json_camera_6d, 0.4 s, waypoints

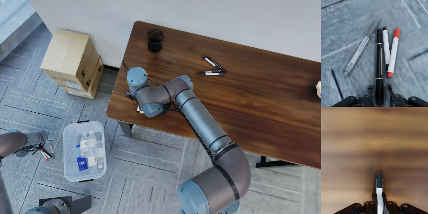R -105 -26 1154, -5 30 95, 97 22 -2, 9. L -948 312 1776, 12 42 90, -63 73 -26, 24. Camera 1854, 5 -29 -96
{"right": {"position": [-0.105, -0.026, 1.154], "rotation": [0.217, -0.927, 0.305, 0.975, 0.222, -0.020], "gripper": 0.009}, "left": {"position": [-0.948, 0.312, 1.776], "rotation": [0.767, 0.533, -0.357, -0.630, 0.732, -0.259], "gripper": 0.024}}

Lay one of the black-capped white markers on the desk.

{"right": {"position": [-0.105, -0.026, 1.154], "rotation": [0.216, -0.928, 0.305, 0.975, 0.221, -0.019], "gripper": 0.024}, "left": {"position": [-0.948, 0.311, 1.777], "rotation": [0.768, 0.532, -0.356, -0.628, 0.734, -0.258], "gripper": 0.000}}
